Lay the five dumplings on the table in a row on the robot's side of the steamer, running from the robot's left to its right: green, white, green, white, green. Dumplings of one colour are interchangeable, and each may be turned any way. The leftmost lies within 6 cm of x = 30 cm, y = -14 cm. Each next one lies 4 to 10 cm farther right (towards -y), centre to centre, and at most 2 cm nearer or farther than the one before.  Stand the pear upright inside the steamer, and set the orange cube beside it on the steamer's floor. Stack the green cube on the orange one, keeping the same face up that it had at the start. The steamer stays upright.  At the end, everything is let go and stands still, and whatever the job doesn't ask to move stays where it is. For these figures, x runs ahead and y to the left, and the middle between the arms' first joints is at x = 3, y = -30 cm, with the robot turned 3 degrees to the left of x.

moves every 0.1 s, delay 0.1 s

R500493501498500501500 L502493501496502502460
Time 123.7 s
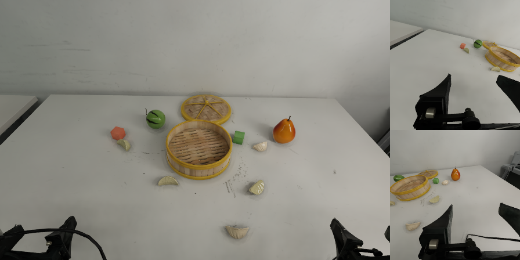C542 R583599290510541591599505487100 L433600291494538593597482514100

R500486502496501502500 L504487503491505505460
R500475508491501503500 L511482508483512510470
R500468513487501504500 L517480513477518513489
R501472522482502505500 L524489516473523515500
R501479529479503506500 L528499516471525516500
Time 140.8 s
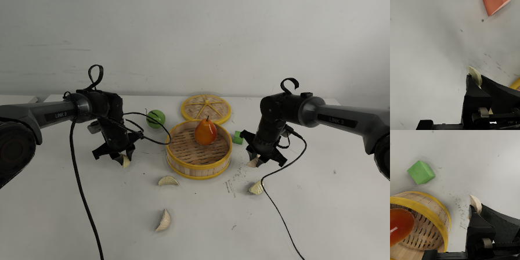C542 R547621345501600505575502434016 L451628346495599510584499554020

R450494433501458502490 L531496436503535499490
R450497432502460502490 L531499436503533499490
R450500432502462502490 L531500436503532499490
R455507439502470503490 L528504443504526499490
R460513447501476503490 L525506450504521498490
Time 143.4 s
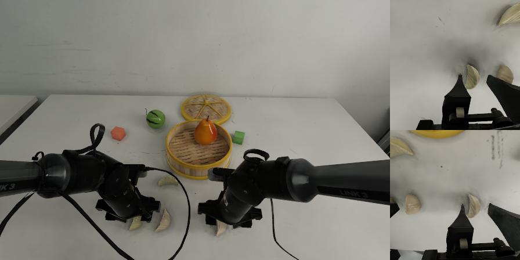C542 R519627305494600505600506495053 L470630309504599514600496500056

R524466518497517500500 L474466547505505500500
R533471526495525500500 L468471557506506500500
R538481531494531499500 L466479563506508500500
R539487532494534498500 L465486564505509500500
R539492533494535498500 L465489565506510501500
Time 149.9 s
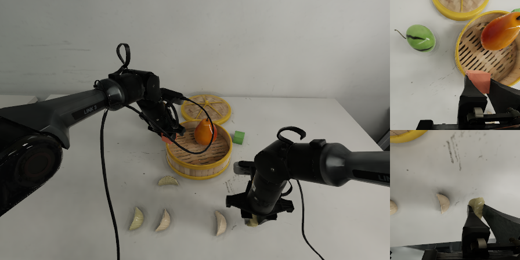C542 R536625305504600495600496493025 L494609359518593532588499452028

R497496501502498501490 L538507487
R498496501 L521516495
R498496501 L506514500
R498496501 L500507503
R498497501 L500500503
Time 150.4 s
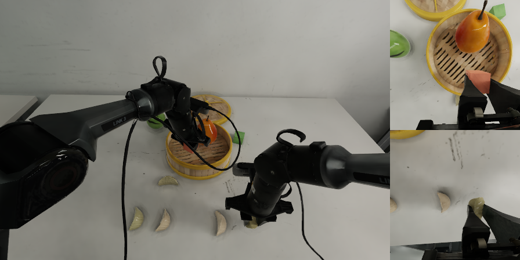C542 R535624304503600496600497494025 L505613355518594529587499450028

R499498501 L500497503
L500497503
L500498502
hold
hold
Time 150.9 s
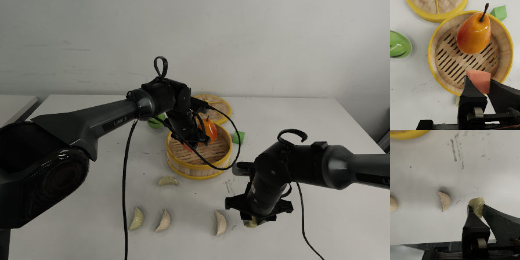C542 R535624304503600497600497495025 L505613356517594531587500450028

hold
R500506500 L501511500
R500513500 L501523501
R500518500 L502532503
R501522499 L502536503
R501519498 L501529503
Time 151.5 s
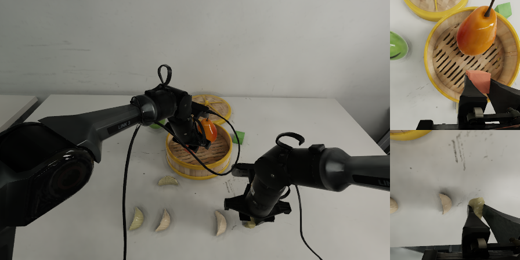C542 R535627305502600498600498495025 L506620358518593532587500451028

R501515498 L501520502
R502510498 L500511500
R502507498 L499506499
R502506498 L498504498
R502506498 L498504498
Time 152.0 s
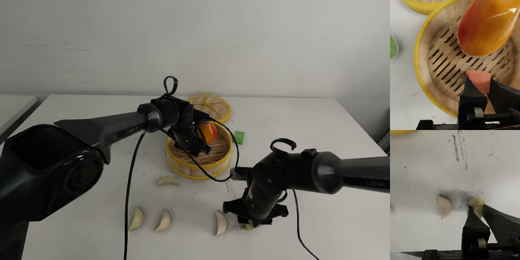C542 R534629305502600499600498495025 L507624359518593532587500451028

R502506497 L498504498
R502505497 L498504498
R502504498 L498503498
R501502499 L498502498
L499501499
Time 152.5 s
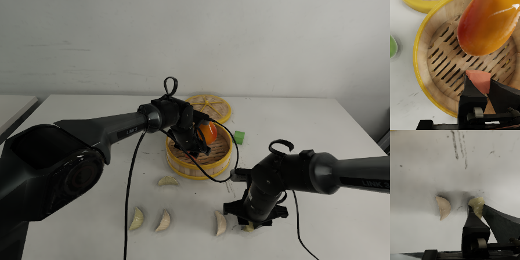C542 R535631305503600497600497496025 L506625358518593531587500451028

hold
hold
hold
R501500500500500500532 L500500500500500500528
R501500500500500500532 L500500500500500500528
R501490500500500500524 L499494499500500500521
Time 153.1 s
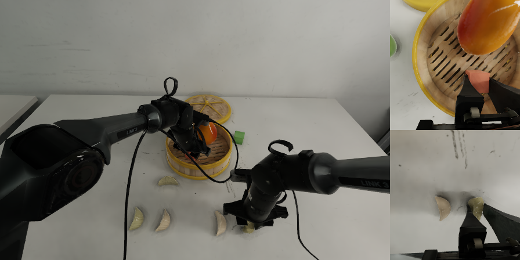C542 R535631305503600497600497496049 L506625358518593531587500451051

R501479501500500500506 L498488497
R503469516502494502500 L494476492501503500500
R505461532503488505500 L490465487501505501500
R509465547505480507500 L482460480502513502500
R510470552506475509500 L475462474502520503500
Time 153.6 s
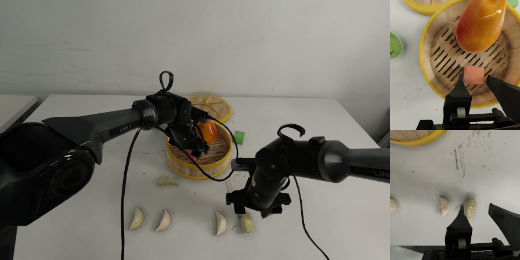C542 R536621313500600500600500507055 L504617355518593531584502445054

R510478553507472510500 L472472470502525503500
R509484551507471509500 L469480469502527503500
R508489550508470509500 L470487469502527503500
R508490549510470509500 L471490470503527502500
R508490550512469509500 L473495472503524501500
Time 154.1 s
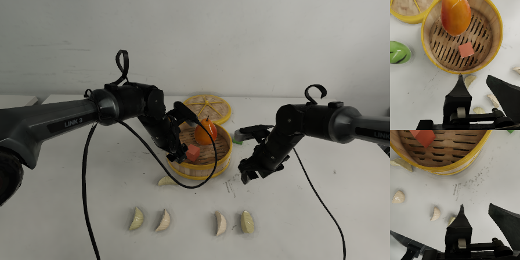C542 R541615332485599508588510546055 L493610341525594524558506418054

R508490552513469509500 L476499475504521500500
R508490555515468509500 L483508482504516500500
R508490558516467509500 L488514488504513499500
R509490564519466509500 L497521497503507499500
R509490569520466509500 L503525502502503498500
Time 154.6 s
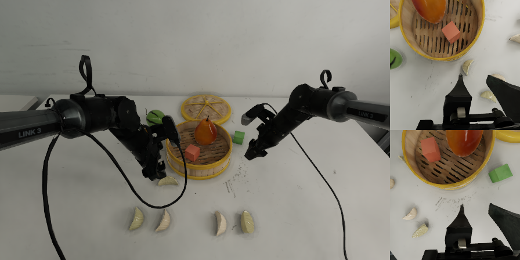C542 R546614353468593516558506581055 L486614332529593520536509407054

R507493563518472507500 L506521506
R504496554514478506500 L505520505
R498502535508487504500 L504512502
R493506520504493503500 L503506501
R494503508502497503500 L502502500
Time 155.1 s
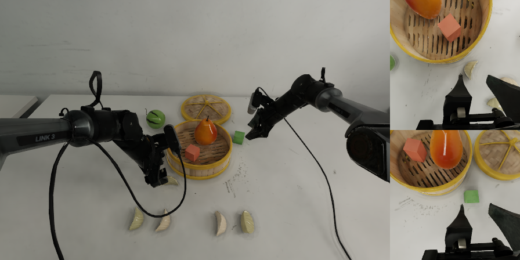C542 R550618372457588521534494594055 L487621334530593522537510407054

R495497503501498503500 L502501499
R495492502501498502500 L502501499
R496491502 L502501499
R496491501 L502501499
R497492500
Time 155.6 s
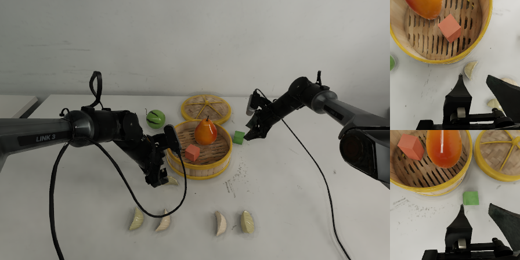C542 R550619373456587521533494594055 L487621334531593522537509408054

R497494500
R497496500
R498497501
R499498501
hold
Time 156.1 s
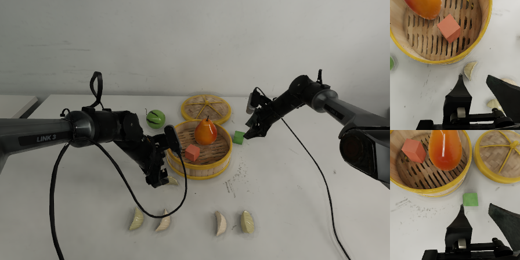C542 R549618373455587521532494594055 L487621334531593521537509407054

hold
hold
R495511501498500500500 L503510502
R491521503496500499500 L506521504
R487528504496500499500 L508527506501500500500
R485530503496500499500 L508527506
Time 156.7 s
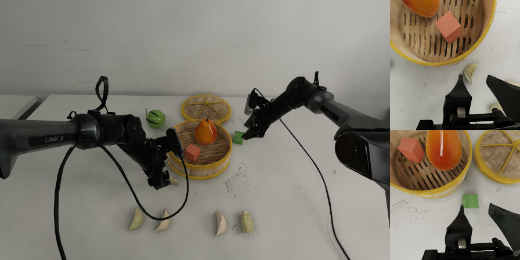C542 R547622374455587519532496595055 L489626334531593521537509407054

R489523503 L506520505
R494516504 L504513504
R499507504 L502506503
R501503503 L501502502
R502501503
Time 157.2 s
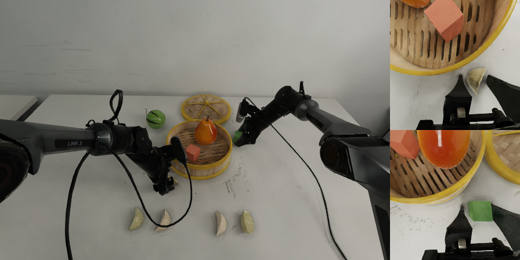C542 R543629374454588515530499595055 L490632335531593522537509407054

R502501503
R502501503
R502501503
R502500503
R501500502
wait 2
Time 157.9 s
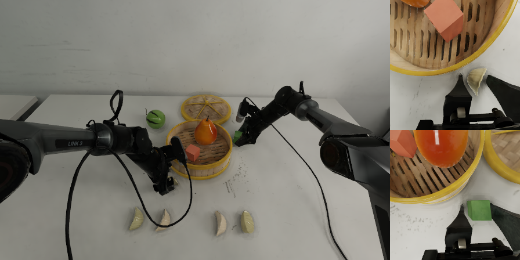C542 R544629375455588517531498595055 L490632336531593522537510407054

hold
hold
hold
R500500499500500500460 L500499500500501500460
R500500500500500500460 L500499500500501500460
R500500499500499500460 L500500500500500500461
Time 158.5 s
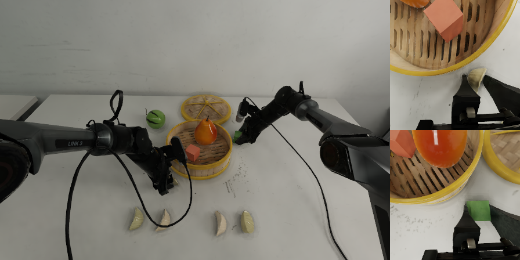C542 R544629375456588517531498595027 L491632336531593522536510407021

R500500499499499500473 L500500500500500500480
R503493498500500500473 L499491497500499500484
R506486497500500500473 L497483494500499500484
R510472494501500501490 L501479486499493501484
R513459491502501501490 L504479478497487502490
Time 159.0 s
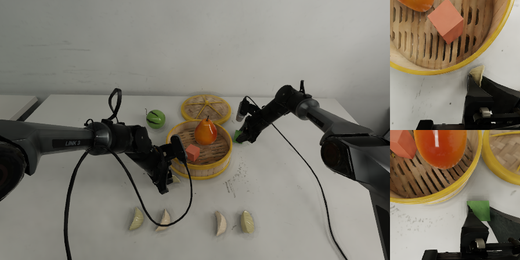C542 R544626375456588518531497595027 L491629336531592524539511408017

R507453483501503501490 L508485472496481502490
R499452478500504501490 L509491470496478502490
R482459471498506501490 L509495473496476502490
R468465468497508500490 L509496476498475501490
R454474466497509500490 L508497478499475501490
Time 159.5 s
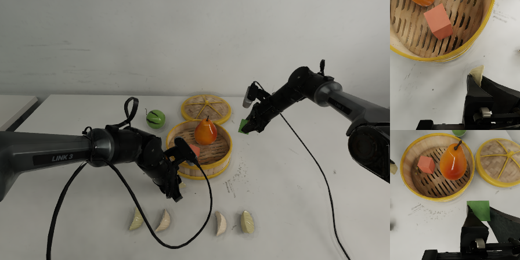C542 R541607366456588521537497593027 L496625326521594527563508423017

R449480467498510500490 L508497479500475501490
R448486469499511501490 L508498480500475500490
R448489471500512501490 L508498479501474500490
R449492474500511501490 L508498477501474500490
R449494476501510501490 L508498476501473501490
